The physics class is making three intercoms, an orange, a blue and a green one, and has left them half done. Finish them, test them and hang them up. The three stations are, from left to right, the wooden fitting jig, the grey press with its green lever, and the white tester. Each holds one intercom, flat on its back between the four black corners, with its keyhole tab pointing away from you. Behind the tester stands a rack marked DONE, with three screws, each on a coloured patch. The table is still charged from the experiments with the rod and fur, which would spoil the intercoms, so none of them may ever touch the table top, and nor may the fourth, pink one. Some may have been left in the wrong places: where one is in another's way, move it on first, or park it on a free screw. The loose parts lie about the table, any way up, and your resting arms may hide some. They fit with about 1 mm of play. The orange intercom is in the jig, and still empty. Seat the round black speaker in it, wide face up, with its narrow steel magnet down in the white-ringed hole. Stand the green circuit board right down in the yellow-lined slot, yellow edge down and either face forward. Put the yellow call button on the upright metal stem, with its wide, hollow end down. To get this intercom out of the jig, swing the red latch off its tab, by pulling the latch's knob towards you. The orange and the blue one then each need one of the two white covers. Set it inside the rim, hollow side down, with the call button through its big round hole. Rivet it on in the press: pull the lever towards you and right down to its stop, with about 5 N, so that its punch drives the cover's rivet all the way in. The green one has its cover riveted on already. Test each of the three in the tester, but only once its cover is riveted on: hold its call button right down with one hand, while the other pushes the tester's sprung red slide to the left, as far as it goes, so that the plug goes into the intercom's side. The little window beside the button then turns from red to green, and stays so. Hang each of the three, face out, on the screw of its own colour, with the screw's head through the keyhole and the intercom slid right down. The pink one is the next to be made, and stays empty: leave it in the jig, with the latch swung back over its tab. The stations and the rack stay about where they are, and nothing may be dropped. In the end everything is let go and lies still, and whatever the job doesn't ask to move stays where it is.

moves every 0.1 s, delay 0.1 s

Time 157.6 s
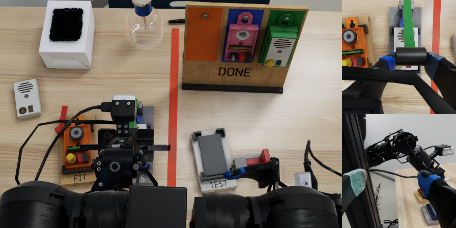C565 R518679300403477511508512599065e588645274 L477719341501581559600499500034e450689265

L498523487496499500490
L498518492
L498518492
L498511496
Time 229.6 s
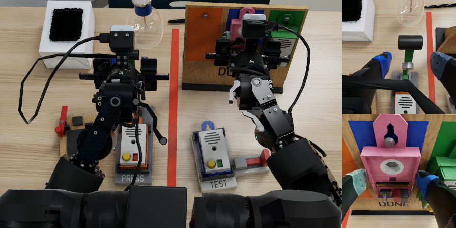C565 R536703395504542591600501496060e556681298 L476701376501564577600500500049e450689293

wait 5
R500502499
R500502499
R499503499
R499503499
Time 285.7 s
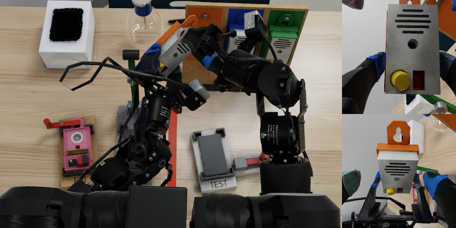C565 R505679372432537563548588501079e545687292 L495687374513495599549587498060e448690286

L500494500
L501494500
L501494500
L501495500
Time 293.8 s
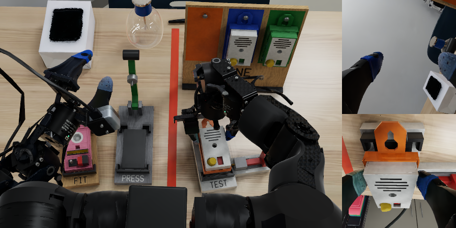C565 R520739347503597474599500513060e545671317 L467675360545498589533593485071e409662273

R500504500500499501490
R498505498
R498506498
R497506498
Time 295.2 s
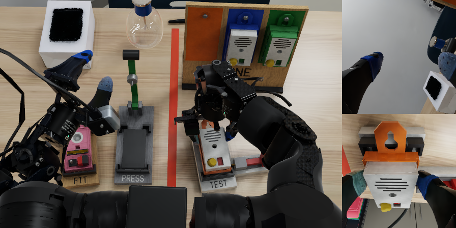C565 R520741347503597475599501514060e544671317 L467675360545498589533593485071e409662273

hold
R500502499
R499503498
R500505498
R500507499
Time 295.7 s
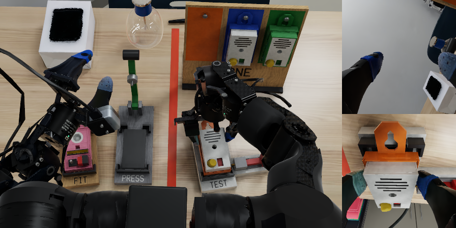C565 R520742347502597475599501514060e544671316 L467675360545498589533593485071e409662273

R500507500
R499507499
R499504499
R499502499
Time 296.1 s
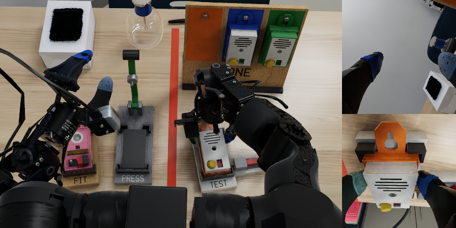C565 R520744347503597475599501514060e542672316 L467675360545498589533593485071e409662273

hold
R500501498
R500501498
hold
R500501498
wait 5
R500501499500500501514 L509509496492502498460
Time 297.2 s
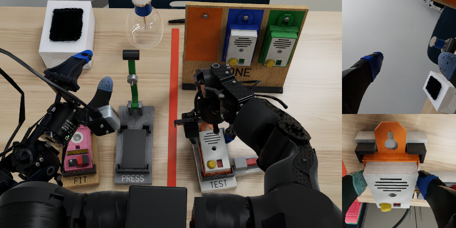C565 R520744347503597475599501514060e542672316 L467675360545498589533593485071e409662273

R500501499500500501513 L519519491484504496460
R500501499500500500511 L528527486477506493460
R502497505 L533530484473507491468
R502485507 L535531484472507491480
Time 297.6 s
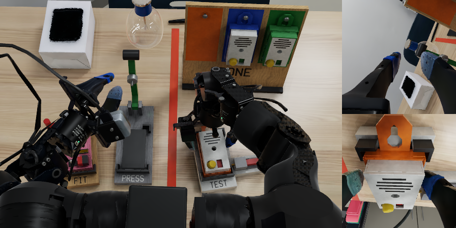C565 R519746345501596473599503513071e543672316 L475685355551519584536584459019e410664274

R503474509 L536530485472507491494
R513465506507498501460 L538531485472507492500
R523460501513497502460 L539533485472507493500
R541472495522495504460 L542535484472507498500
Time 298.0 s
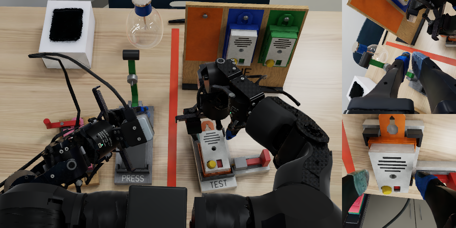C565 R522735346501598479599502515048e552670313 L489700346563546563536555424003e416672278

R550486488527493506468 L545536484472507502500
R557496482527493505480e564479437 L549533484474506506500
R556498482527493505494e552468436 L550533484476507510500
R550507483524494504500 L552532483478508511500
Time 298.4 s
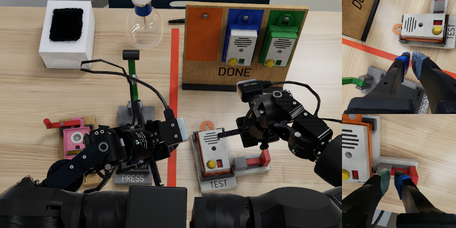C565 R542730343493598517597502525004e576664295 L504718337560572533526522406003e430683287

R546517483521495503500 L550531485480507512500
R528527487511497502500 L537527490487506508500
R516532490 L526523495493504503500
R503519498 L511514498497502501500
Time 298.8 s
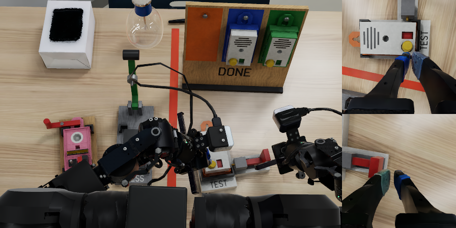C565 R556737339487591540595500531004e585656281 L518731331550586509517501401003e447687296

R499508498 L504504499e502498506
L503497501e499498505
L501498502
L500499502
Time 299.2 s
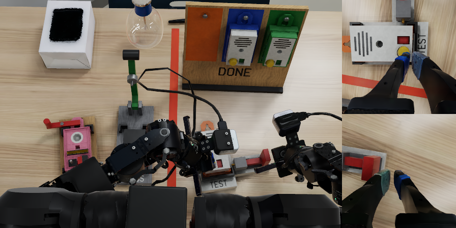C565 R556740338487591539595500531004e584658281 L520734330549587507515499401003e449687297

hold
hold
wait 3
L501505502
L502510504
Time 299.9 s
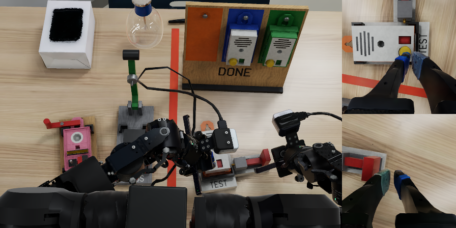C565 R556740338487591540595500531004e584658281 L520734331550586507515500401003e449687298

L502513505
L504513504
R495500499 L503508501e500496509
R491500499 L500504499e497496509
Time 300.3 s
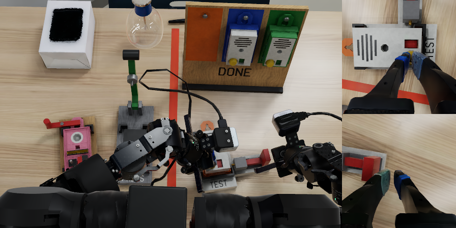C565 R556740338487591540595500531004e584659281 L522738333551586508515500401003e451687299

R488500499 L497503499
R487500499 L495504501
R487499499501500500500 L495504500
R486499499 L495504500
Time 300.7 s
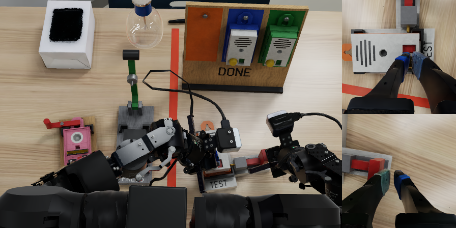C565 R553740338488591540595499530004e583660282 L523738333552585507514500401003e450686301

R485500498 L496503500
R485500498 L497503500
R488500498 L498502500e497497505
R492499499 L498501500e497497505
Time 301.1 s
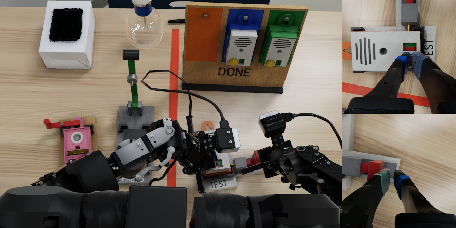C565 R549740338489590541595498530004e582662282 L522738333551586507515500401003e450686301

R496499499 L498501500
R496499499
R496499499
R496499499
R505499501
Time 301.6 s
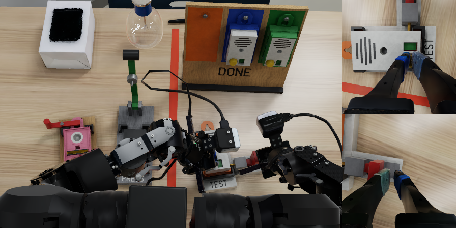C565 R549740338489590541595498531003e582662282 L522738333551586507515500401003e450685302

R514499503
R514500503
R517499504
R517499504
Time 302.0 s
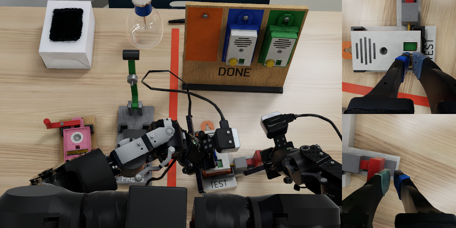C565 R551741338486591539595500532003e583661282 L522738333551586507515500401003e449685302

R517498505
R512498504 L499497500
R506499503 L499493500
R504499503 L500491501
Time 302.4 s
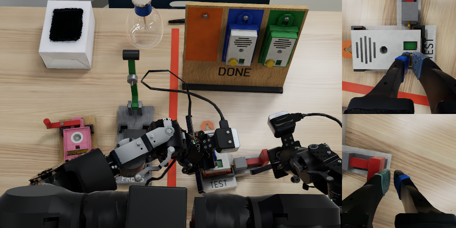C565 R554741338486591539595500532003e583659282 L522738333551586507515500401003e449685302

R504498503 L503489502
R504498503 L505488501
R504499503 L505487501e497496506
R504499503 L506488502e498496507
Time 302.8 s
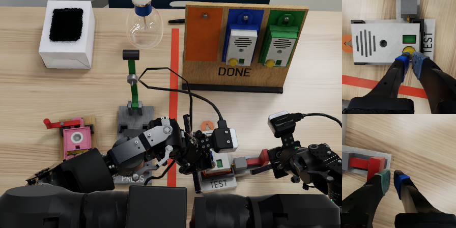C565 R554741338487591539595500532003e583659282 L519737332547588507515500401003e448685302

R503499502 L508489502501501497500
R502499501 L509491501501500497500
L510492500500501496500
L510492500500501496500
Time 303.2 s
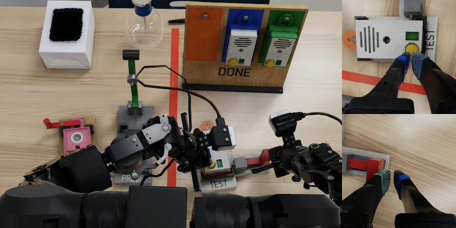C565 R555740338487591540595500532003e583659282 L519736333546588508516500401003e447684303

L510492500500501496500
L508494500500501497500
L506495500
L504497500
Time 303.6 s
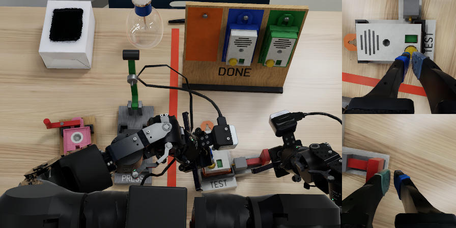C565 R555740338487591540595500532003e583659282 L520735333548588507515500401003e447684304

L502499500
hold
hold
hold
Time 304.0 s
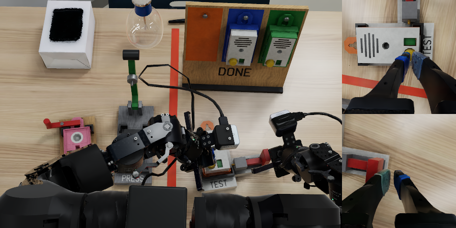C565 R555740338487591540595500532003e583659282 L521734333549587507515499401003e448684304

hold
R501485501500500500540 L493487499
R502470502499500500540 L487475498500499500500
R477468508497503500540 L464479500499496500500
R449474511495505500537 L444490500496493500500
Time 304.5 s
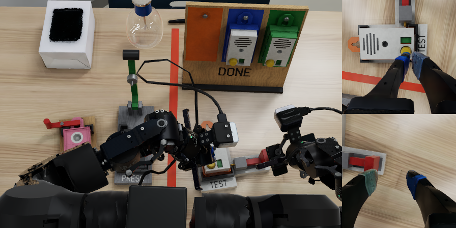C565 R556734339491592538596498528042e584657282 L519727332551586506514498401003e443683303

R428484512494505502525 L430499499495491503500
R428491513494506501510 L428502497494491503500
R435502510494505501500e458540532 L439501496495493502500
R442508510494504500500e454536526 L446502498496493503500
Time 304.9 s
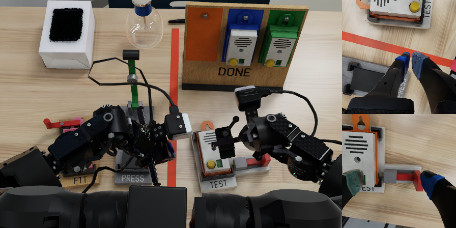C565 R533728344495595531598499519072e576667292 L496724332551586505524492403003e427678297

R462517505495504501500 L469502497497496502500
R478521503497502501500 L486503498498498502500
R495518501 L497502498
R497513498e490511492 L498502498
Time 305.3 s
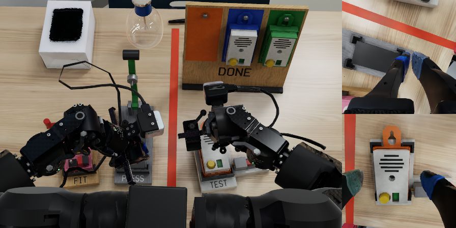C565 R521734347497596527599500514072e563676298 L486724331550587505529489405003e420673293

R497507497e493509492 L498501498
R497504496 L499501499
R498502498 L499501499
R498502497 L499501499
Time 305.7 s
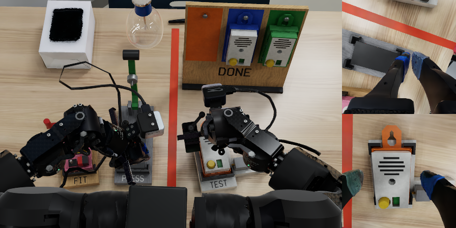C565 R520736347497596527599499514072e561678297 L486724331550587505529489405003e420673293

R498502497
R498502497
R498501498
R498500499
hold
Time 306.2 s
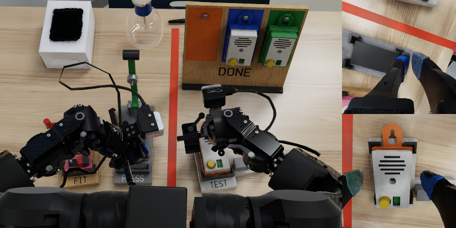C565 R520736347497596526599499514072e561679297 L486725331550587505529489405003e420673293

hold
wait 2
R500507500
R500513500
R500515500
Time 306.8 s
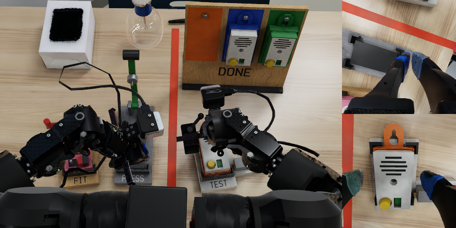C565 R520737347497596526599499515072e561679297 L486725331550587505529489405003e420673293

R500510500500501500500e492508491
R500508501e491509490
R499508500
R501508501
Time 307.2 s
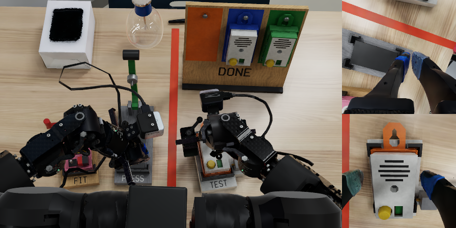C565 R519742347496596526599500514072e557682294 L486725331550587505529489405003e420673293

R501507502
R501508501
R500506501e493505494
R501503500500500500460e495505494
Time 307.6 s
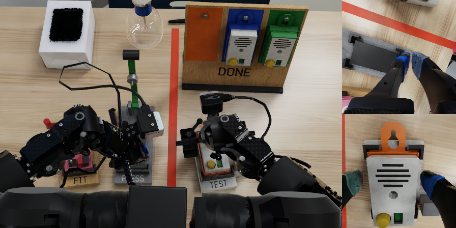C565 R520744347497596526599499514072e556683294 L486725331550587505529489405003e420673293

R499501499500500501460
R500500500500500501460
R500501500500500500460
R500501499500500500460
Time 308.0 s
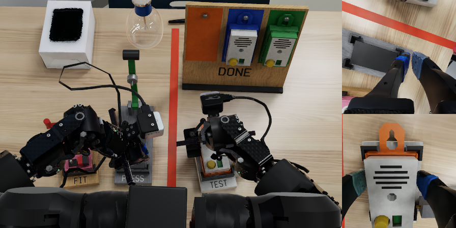C565 R520745348497596527599499514060e555684292 L486725331550587505529489405003e420673293

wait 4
R501490500
R502481500
R500467505505501501490
R500459510511501501490
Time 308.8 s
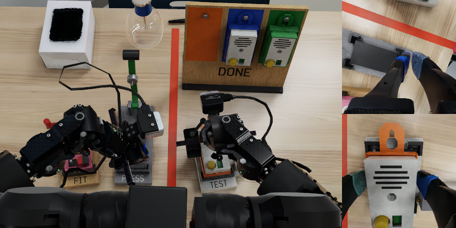C565 R520741346496597526599500514060e556683291 L486725331550587505529489405003e420673293

R498459524522502501490e500504485
R497465532530504501490e490511478
R492470531531505503490
R490469530531504503490
